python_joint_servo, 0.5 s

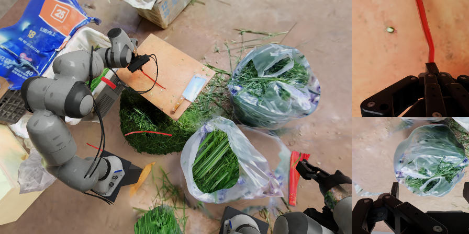R joints -4 -64 -7 -162 -4 126 -7, 344 -446 788, 48 -1 -88, 0 100 -1, 88. L joints -5 34 13 -109 -13 142 -42, 629 463 442, 1 -1 -100, -85 53 -1, 1. Camera 213 -133 1444, 19 25 -95, 37 -91 -17
right.servo_j([-0.075, -1.121, -0.128, -2.823, -0.063, 2.198, -0.121])
right.gripper.move(0.088)
left.servo_j([-0.091, 0.588, 0.224, -1.902, -0.219, 2.473, -0.727])
left.gripper.move(0.001)

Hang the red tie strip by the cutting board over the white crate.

left.servo_j([-0.119, 0.324, 0.308, -1.966, -0.137, 2.272, -0.821])
left.gripper.move(0.000)
